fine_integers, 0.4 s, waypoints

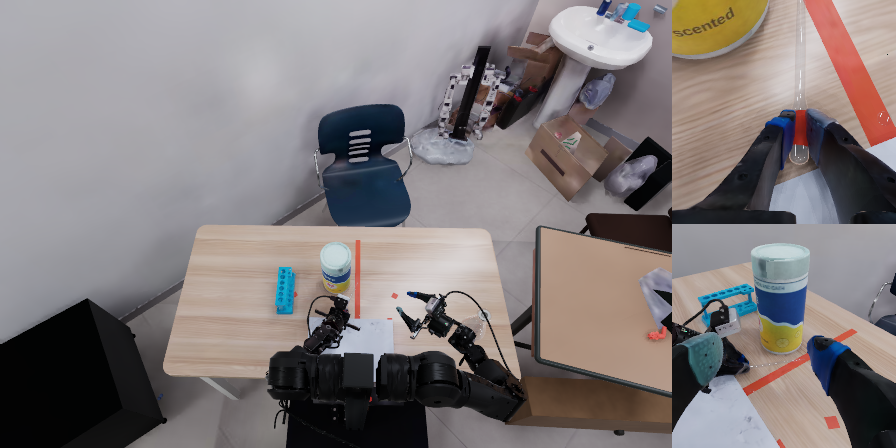R 270 -141 230, 59 80 -6, 80 -59 0, 56. L 320 48 12, 69 -28 -67, -38 -92 0, 6. Camera -186 32 1369, 54 3 -84, 3 -100 -2
27021,-14098,22990,-17165,-8623,-16151,5562,31979,4758,1233,26820,-5308,11935,600

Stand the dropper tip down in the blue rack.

27014,-14084,22969,-17173,-8625,-16148,5604,31878,4747,2620,26866,-5320,11847,0
